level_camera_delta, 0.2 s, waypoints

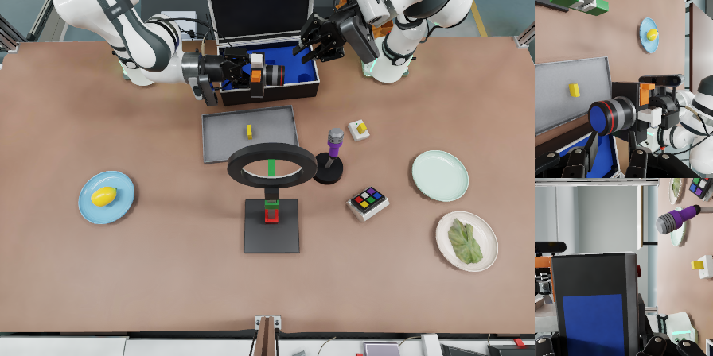R -24 620 550, 100 -2 -7, 2 100 0, 73. L 80 539 527, -74 67 -2, -67 -74 7, 36. Camera 943, -1 94 33, 100 1 0

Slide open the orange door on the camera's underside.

R500500500500500500459 L490486489501498472492
